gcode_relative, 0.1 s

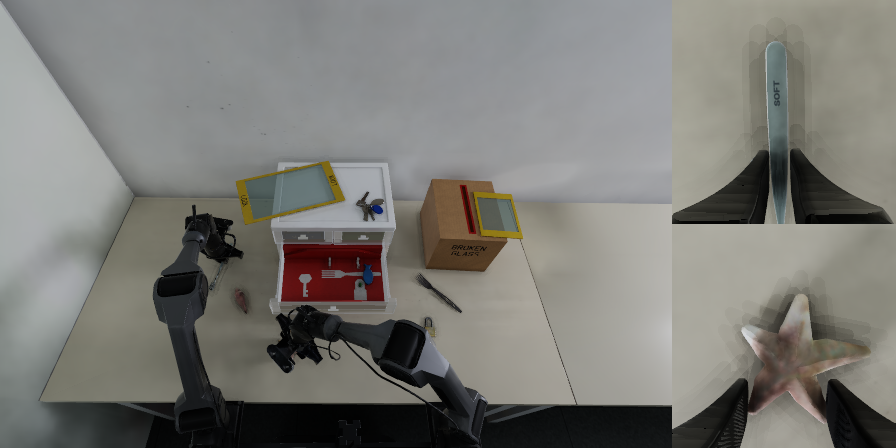R 192 112 24, 4 18 -98, 69 70 16, 43. L 460 364 36, 8 -1 -100, -20 -98 0, 11. Camera -100 12 1055, 57 -1 -82, 1 -100 2

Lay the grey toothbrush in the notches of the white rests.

T1 G91 G1 X0.0 Y0.0 Z0.0 A0.0 B0.0 C0.0 S54.0
T2 G91 G1 X0.0 Y0.0 Z0.0 A0.0 B0.0 C0.0 S0.0
